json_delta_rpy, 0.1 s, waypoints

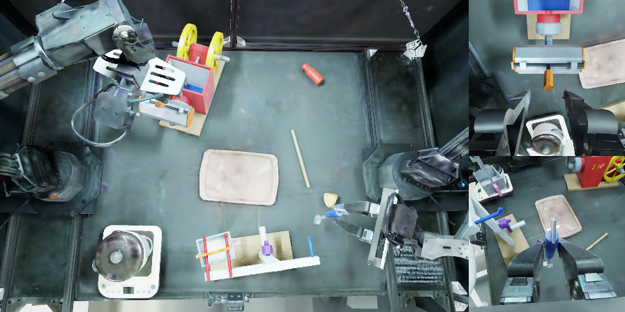R -104 -202 224, 30 81 -50, 93 -36 -2, 15. L 127 173 293, -8 4 -100, -30 -95 -1, 38. Camera -122 33 850, 22 -4 -97, -1 -100 4

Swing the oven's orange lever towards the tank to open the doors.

{"right": {"position": {"x": 1.5, "y": -2.5, "z": -6.6}, "rotation": {"roll": -0.2, "pitch": -1.5, "yaw": 0.2}, "grip": 0.00}, "left": {"position": {"x": 0.4, "y": 0.4, "z": 1.2}, "rotation": {"roll": -0.1, "pitch": 0.0, "yaw": -0.1}, "grip": 0.60}}
